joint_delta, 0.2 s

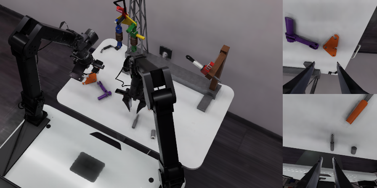R joints 46 125 91 -69 -11 34, 222 -27 79, -30 -1 -95, 18 -98 -4, 27. L joints -8 98 52 -29 1 172, 330 254 71, 22 -6 -97, 1 100 -5, 58. Camera -399 -397 1233, 51 27 -82, 48 -88 0

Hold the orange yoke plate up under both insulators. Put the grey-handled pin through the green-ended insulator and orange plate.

R498514496480502489502 L496508505477483511501
